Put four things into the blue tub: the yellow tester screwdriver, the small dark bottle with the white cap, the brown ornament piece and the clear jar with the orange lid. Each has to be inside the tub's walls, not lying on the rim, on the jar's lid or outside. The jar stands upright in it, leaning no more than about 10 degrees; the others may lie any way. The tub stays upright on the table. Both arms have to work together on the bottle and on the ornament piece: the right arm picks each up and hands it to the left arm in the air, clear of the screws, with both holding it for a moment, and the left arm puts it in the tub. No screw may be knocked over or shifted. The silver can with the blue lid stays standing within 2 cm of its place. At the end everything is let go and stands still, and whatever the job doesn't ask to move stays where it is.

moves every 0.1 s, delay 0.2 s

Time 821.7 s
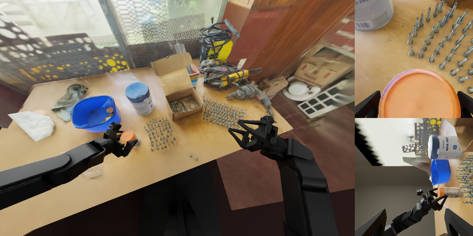C560 R549578288416499554499600501064e589594185 L443619292537570561585501447062e369543232

L500500500500500500460
L500500500500500500460
L500487500
L500475500
L500455500
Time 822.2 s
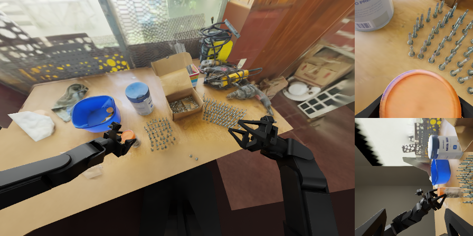C560 R549578288416499554499600501064e589594185 L443619292537571560585501447062e368540232

L500437505503501499490
L491436515505496499490
L482445520504490499490
L476462522503487500490
L475470523504487500490
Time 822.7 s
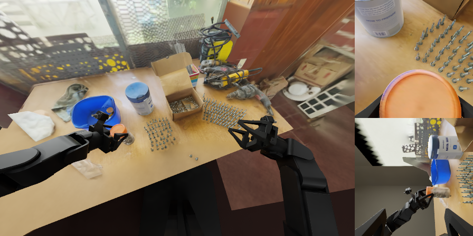C560 R549578288416499554499600501064e589594185 L436599294530573561590499456062e366527231

L480478519504489500490
L476481520503489501490
L473482522503487500490
L473482523504488501490
L470485523503488502490
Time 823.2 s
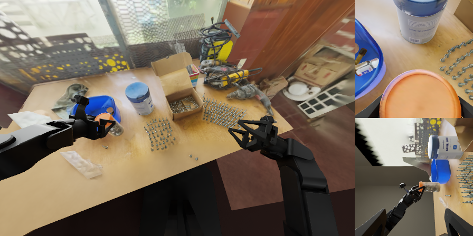C560 R549578288416499554499600501064e589594185 L426592301517573566597499476062e365519230

L468487524503487502490
L465487526503486501490
L478489519503492500490
L479490519503493501490
L473492521502490501490
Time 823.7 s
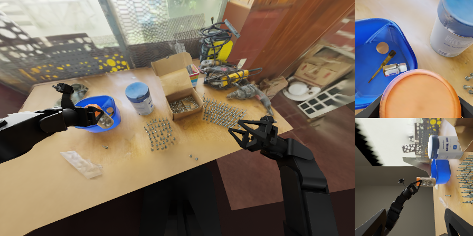C560 R549578288416499554499600501064e589594185 L410589311500572569600500499062e365518230

L468490527504488500490
L475492522504491500490
L476493520503490500490e501515499
L472493522502487500490e501521501
L470494526504486500490
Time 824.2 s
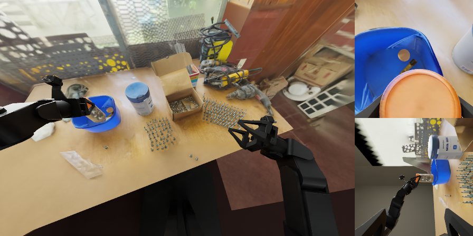C560 R549578288416499554499600501064e589594185 L398588318489573568599502515062e365522230

L466499522501486500490
L466492526503486501490
L465491526503486501490
L469495523502487500490
L473497519502489500490
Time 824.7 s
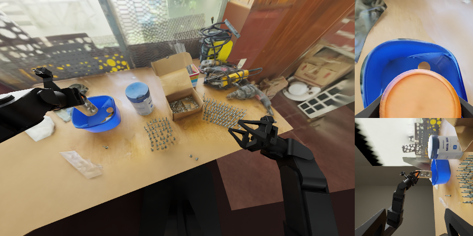C560 R549578288416499554499600501064e589594185 L383587328473572564593501538062e366531233

L477496516502491500490
L481495513502493501490
L485494511502494501490
L489495509502495501490
L491495508502496501490
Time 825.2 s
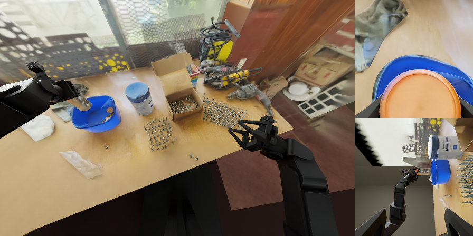C560 R549578288416499554499600501064e589594185 L373588334465572560587501550062e368536237

L492495507501497501490
L492494508502497501490
L492493508502497500490
L492494508502497500490
L493493507502498501490
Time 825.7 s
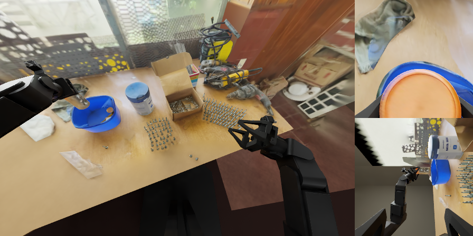C560 R549578288416499554499600501064e589594185 L370588336461572557583501556062e368538240

L495494505
L498494503
L499495503
L499494503
L499494503
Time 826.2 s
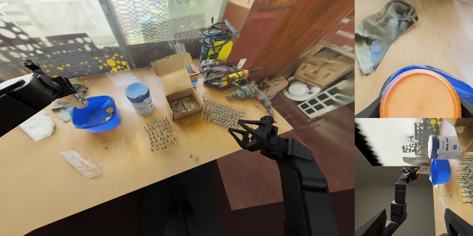C560 R549578288416499554499600501064e589594185 L368588337460572557582501557062e369538241

L499495502
L500496502
L500498501
L500498501
hold
hold
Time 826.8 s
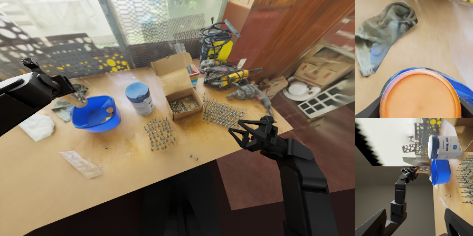C560 R549578288416499554499600501064e589594185 L368587338459571557582501557062e369538241

L499511500
L499522500
L501538496
L501550492497499498490
L501548492497498498490
L499544493497498499490
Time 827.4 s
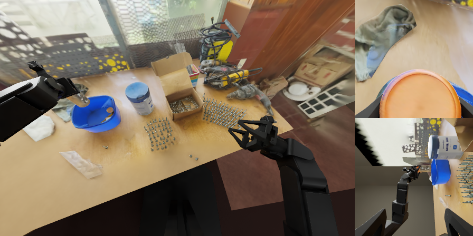C560 R549578288416499554499600501064e589594185 L367592340458568560582500557062e370542242

L499543494
L498540492497499499490
L499539490496499499490
L499536491497499499490
L499525492498499499517e506515496
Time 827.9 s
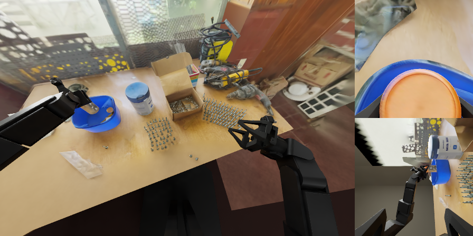C560 R549578288416499554499600501064e589594185 L368609340458569560582500557062e373551243

L500517492497499499517e503510496
L499510492498499500516
L502511492497500499500
L503511492497501499500
L502511492497501499500
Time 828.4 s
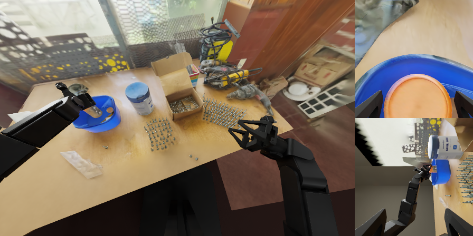C560 R549578288416499554499600501064e589594185 L367614340458568560581499558077e375555243

L501511492
L504500489
L507488488
L510470485500503500500
L510459482501505500500
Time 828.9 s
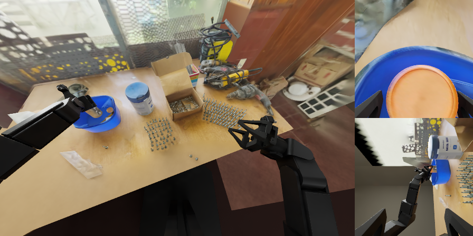C560 R549578288416499554499600501064e589594185 L368615337458570557581500559077e374554241

L512456475501510501500
L514456471501514501500
L513460469500515501500
L511461472501514501500
L509469478501511501500e494441485
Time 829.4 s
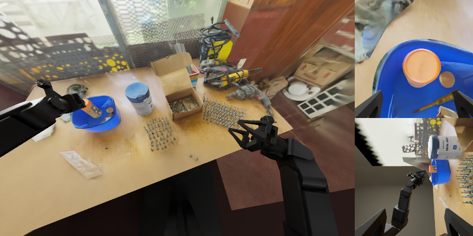C560 R549578288416499554499600501064e589594185 L373597324468571563589500546077e367534231

L507476482499509502500e499435500
L507487492499505500500
L501492497498504504500
L503496504
L503500501
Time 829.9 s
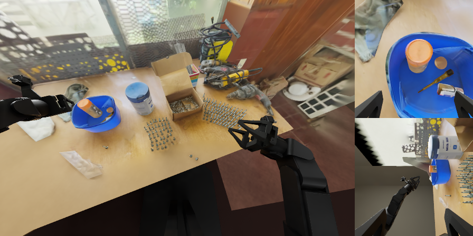C560 R549578288416499554499600501064e589594185 L375587317474571565594502535077e365511227

L503499501
L503499501
L503499501
L502499501
hold
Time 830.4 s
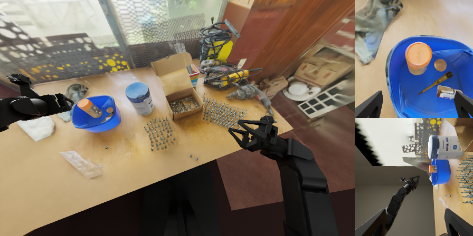C560 R549578288416499554499600501064e589594185 L375587317474571566594501535077e365511227

hold
hold
hold
hold
hold
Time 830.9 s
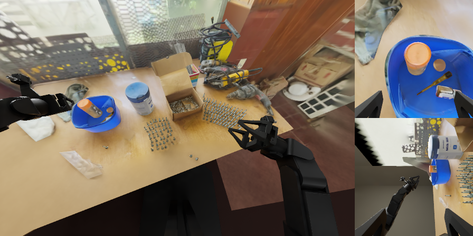C560 R549578288416499554499600501064e589594185 L375587317474570566594501535077e365511227

hold
hold
hold
hold
hold
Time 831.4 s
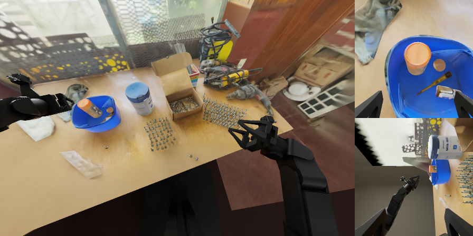C560 R549578288416499554499600501064e589594185 L375587317474570566594501535077e365511227

hold
hold
hold
hold
hold
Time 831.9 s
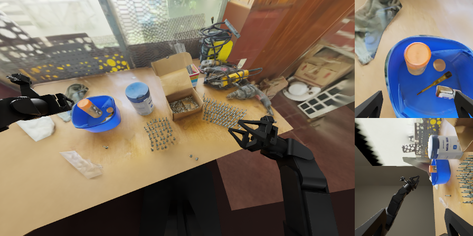C560 R549578288416499554499600501064e589594185 L375587317475570566594501535077e365511227

done
